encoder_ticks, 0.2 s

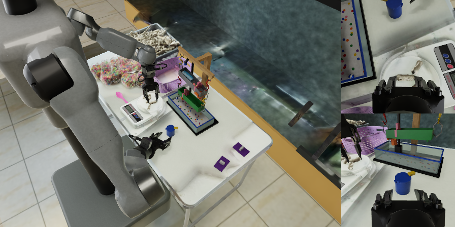R joints -54 42 -53 88 42 24 32, 347 -119 39, 77 39 -50, 46 -89 1, 56. L joints 20 -56 44 -74 14 19 59, 408 116 44, -6 -25 -97, -97 23 0, 46. Camera -15 -706 1059, 35 53 -77, 83 -55 0
1436,2525,1445,3047,2521,2319,2409,56,2281,1406,2550,1211,2205,2261,2716,46

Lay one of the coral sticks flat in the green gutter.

1436,2525,1445,3047,2521,2319,2409,56,2281,1406,2550,1210,2205,2263,2716,40
